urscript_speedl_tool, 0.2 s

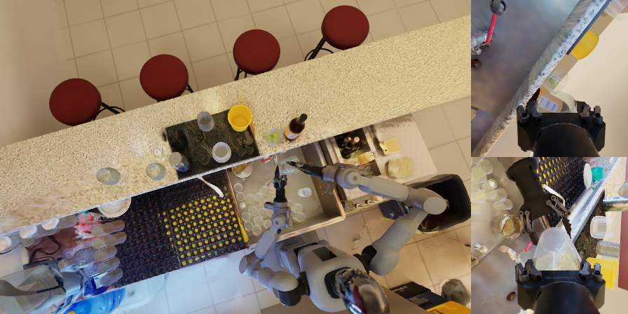R 283 1276 186, -73 62 30, -59 -79 17, 75. L 235 1306 185, -3 -29 96, -54 -80 -26, 74. Camera 1949, 0 98 18, 100 0 0

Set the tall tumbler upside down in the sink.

speedl(in_tool([0.000, -0.004, 0.001, 0.00, 0.01, 0.00]), a=5) # right
rq_move(170) # right
speedl(in_tool([0.007, 0.015, 0.003, -0.05, 0.04, -0.03]), a=5) # left
rq_move(1) # left
